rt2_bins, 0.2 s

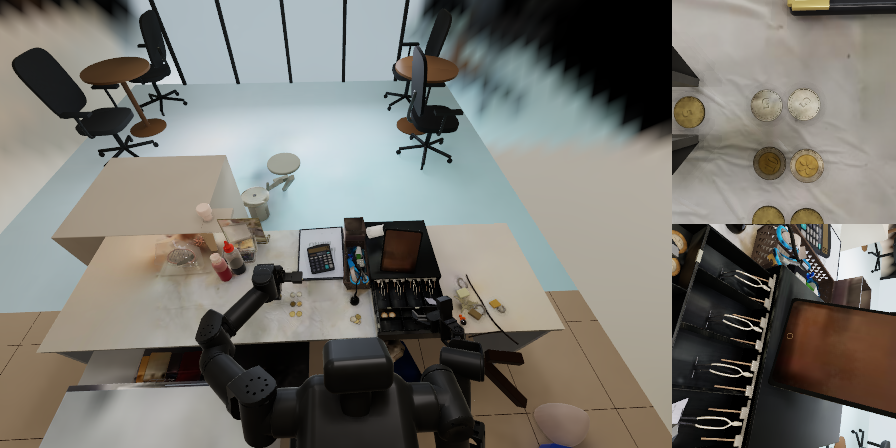R 366 -321 162, 81 23 -55, 28 -96 1, 107. L 507 293 27, 0 0 -100, -100 -2 0, 36. Camera -89 47 1243, 64 -2 -77, -4 -100 0

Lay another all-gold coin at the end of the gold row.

0 128 128 128 128 128 128 0 128 128 123 128 128 128 166
